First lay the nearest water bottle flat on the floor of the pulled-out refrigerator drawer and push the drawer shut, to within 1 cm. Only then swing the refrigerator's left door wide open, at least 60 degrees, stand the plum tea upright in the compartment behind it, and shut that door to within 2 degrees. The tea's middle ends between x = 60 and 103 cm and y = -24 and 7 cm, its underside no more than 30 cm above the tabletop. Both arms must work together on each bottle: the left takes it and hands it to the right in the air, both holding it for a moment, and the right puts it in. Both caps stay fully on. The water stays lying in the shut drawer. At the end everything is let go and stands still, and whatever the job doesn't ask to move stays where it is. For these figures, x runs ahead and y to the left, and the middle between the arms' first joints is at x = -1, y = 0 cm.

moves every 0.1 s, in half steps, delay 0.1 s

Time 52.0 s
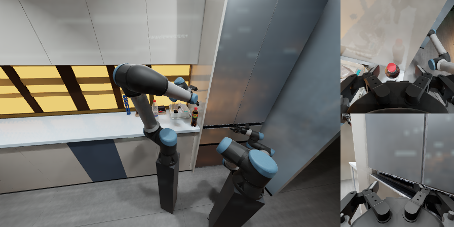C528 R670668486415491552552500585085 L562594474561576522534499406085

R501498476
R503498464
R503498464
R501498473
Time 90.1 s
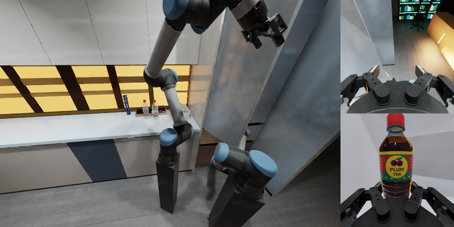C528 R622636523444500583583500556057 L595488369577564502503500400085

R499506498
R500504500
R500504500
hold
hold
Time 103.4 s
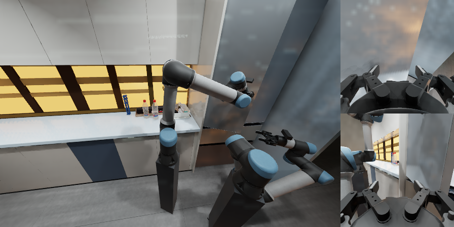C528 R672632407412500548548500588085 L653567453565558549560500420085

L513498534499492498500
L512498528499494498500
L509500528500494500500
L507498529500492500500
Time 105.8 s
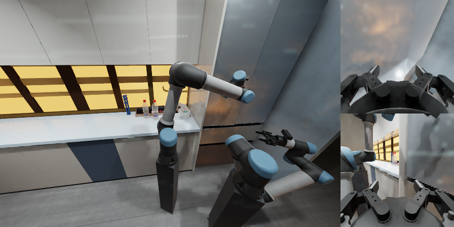C528 R672632407412500548548500588085 L657566477555558560574500433085

L501500509500498500500
L503500508
L501498509
L503500508502498499500
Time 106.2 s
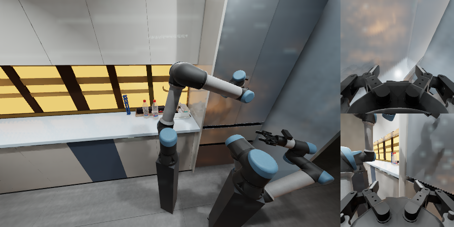C528 R672632407412500548548500588085 L657566478555558561574500433085

L501500509
L503500508
L502500506500498500500
L502500506
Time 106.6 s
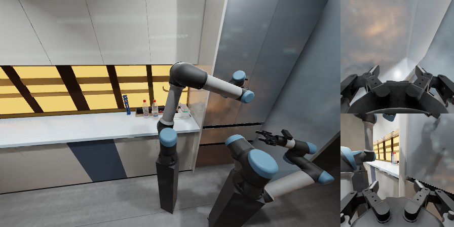C528 R672632407412500548548500588085 L657566479554557561575500434085

L501500509
L503500508500498500500
L503498505
L502498503
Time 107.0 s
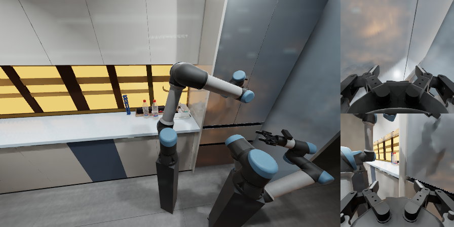C528 R672632407412500548548500588085 L657566480554557562576500435085

hold
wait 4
L498472461
L496444421
L492420390
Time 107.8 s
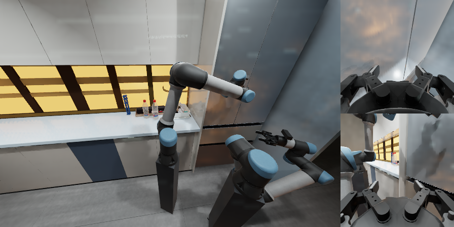C528 R672632407412500548548500588085 L657564477553557562576500435085

L492418390
L494446430
L498474468
L498496497
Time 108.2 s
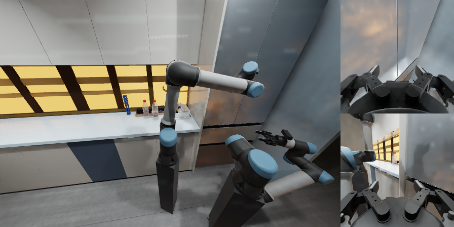C528 R672632407412500548548500588085 L656552461553557562576500435085

L498498497
hold
hold
hold
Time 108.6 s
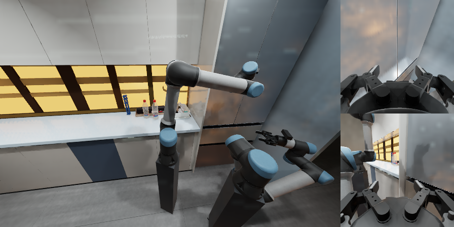C528 R672632407412500548548500588085 L656552460554557562576500435085

hold
hold
hold
hold
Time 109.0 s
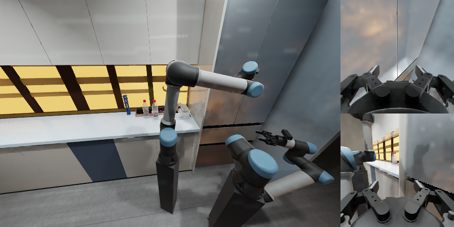C528 R672632407412500548548500588085 L656552460554557562576500435085

hold
hold
hold
hold
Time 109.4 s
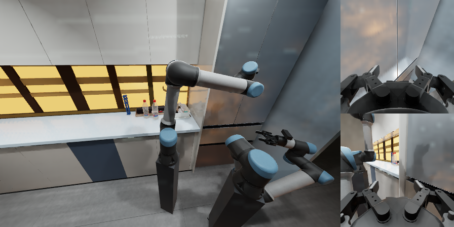C528 R672632407412500548548500588085 L656552460554557562576500435085

done
